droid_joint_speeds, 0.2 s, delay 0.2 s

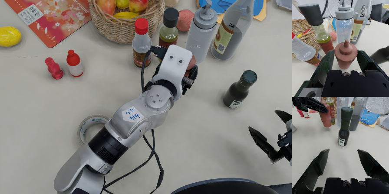R joints -2 -100 55 -22 73 -41 -4, 245 -221 81, 83 35 -43, 39 -92 0, 69. L joints -64 21 -40 7 -55 41 23, 398 -66 112, 75 -51 -41, -57 -82 -1, 49. Camera 99 58 668, 37 -4 -93, -12 -99 0

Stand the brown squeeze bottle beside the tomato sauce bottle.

[0.00, 0.00, 0.00, 0.00, 0.00, 0.00, 0.00, 0.14, 0.03, 0.03, 0.02, -0.05, -0.02, 0.01, 0.04, 0.49]
